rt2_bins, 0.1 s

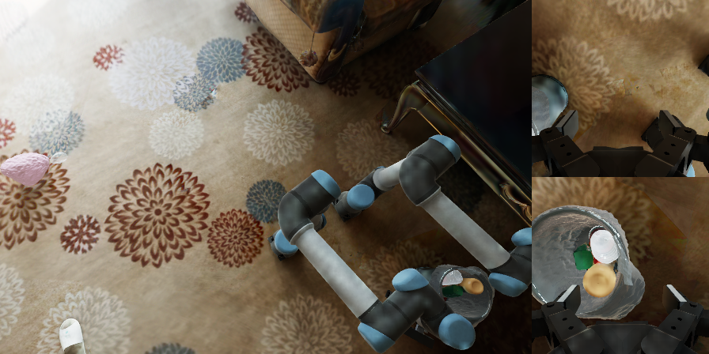R -505 -409 392, -2 4 -100, 54 -84 -4, 85. L -373 -6 467, 6 -8 -99, 84 54 1, 85. Camera -12 331 1455, 26 -15 -96, -50 -87 0

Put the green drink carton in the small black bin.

1 128 128 128 128 128 128 0 128 128 128 128 128 128 0
